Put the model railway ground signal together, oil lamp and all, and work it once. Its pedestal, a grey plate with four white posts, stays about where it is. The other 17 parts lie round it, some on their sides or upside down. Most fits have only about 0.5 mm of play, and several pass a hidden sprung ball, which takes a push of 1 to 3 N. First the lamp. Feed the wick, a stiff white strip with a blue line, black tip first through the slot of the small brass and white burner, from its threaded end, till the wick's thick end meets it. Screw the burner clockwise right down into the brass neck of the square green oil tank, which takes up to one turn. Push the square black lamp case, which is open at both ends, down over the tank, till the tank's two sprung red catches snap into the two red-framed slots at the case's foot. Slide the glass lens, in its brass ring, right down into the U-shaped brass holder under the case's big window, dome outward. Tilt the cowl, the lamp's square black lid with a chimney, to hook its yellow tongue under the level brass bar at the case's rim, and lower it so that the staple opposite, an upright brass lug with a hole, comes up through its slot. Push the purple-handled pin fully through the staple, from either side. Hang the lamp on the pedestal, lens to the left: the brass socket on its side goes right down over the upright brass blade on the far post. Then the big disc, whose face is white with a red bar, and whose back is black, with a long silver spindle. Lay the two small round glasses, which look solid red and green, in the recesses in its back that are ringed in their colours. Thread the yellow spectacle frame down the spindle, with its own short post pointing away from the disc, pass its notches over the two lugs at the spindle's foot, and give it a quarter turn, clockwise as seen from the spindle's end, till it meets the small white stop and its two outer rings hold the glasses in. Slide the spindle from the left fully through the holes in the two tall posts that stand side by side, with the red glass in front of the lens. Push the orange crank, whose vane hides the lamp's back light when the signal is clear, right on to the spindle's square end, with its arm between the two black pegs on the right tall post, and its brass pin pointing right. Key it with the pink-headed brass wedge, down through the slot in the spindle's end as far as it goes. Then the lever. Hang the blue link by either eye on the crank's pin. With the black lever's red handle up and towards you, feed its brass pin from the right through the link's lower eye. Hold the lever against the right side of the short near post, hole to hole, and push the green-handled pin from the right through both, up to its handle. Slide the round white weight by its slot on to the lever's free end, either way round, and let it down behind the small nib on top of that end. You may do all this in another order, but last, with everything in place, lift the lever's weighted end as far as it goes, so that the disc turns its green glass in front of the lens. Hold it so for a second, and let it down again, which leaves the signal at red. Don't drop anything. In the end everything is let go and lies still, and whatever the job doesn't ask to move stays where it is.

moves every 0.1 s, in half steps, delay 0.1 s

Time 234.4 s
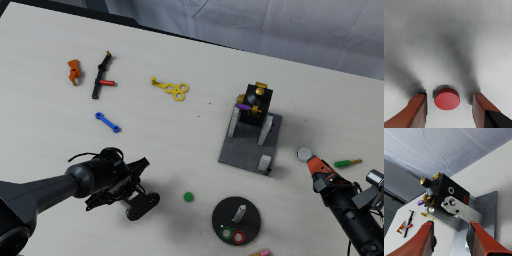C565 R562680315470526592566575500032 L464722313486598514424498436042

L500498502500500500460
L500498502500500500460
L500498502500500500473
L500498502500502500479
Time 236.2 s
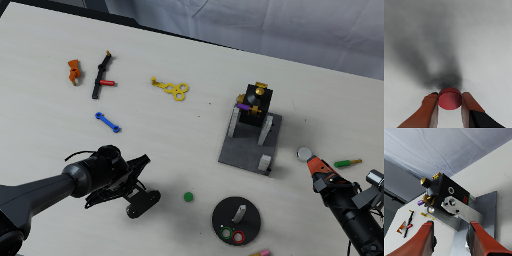C565 R562680315470526592566575500032 L465717314488598516423500436022

L503432470498512507490
L509444451498522511490
L513460435497530513490
L515478426497538513490
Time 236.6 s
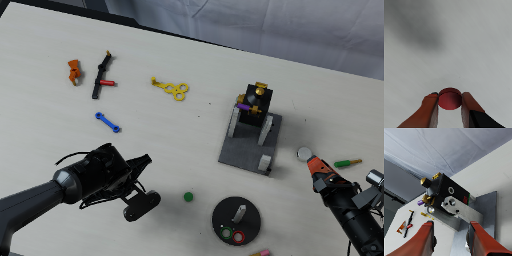C565 R562680315470526592566575500032 L468707308487598517417498444022

L512490423498542517490
L518496430500544516490
L524498439504546516490
L543496455505544513490
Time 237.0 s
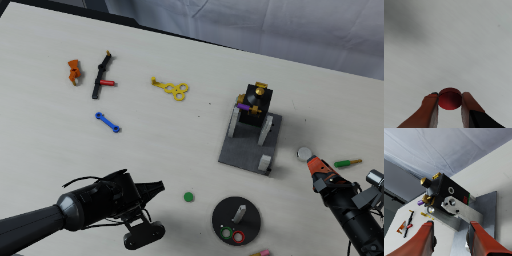C565 R562680315470526592566575500032 L474705294486597521405494469022

L557494465507540511490
L553494479506532509490
L559498488508526506490
L564500493508524506490
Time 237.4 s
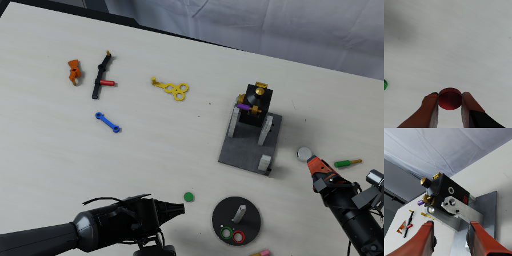C565 R562680315470526592566575500032 L483704289490596526401493485022

L574500492508524506490
L549502496505516505490
L547504497505514505490
L556504495507514504490
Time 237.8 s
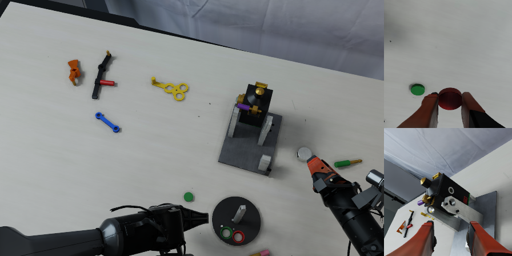C565 R562680315470526592566575500032 L494704287493595530400495495022

L573504495507518502490
L549504496505512503490
L548506495505512503490
L558508492507512502490
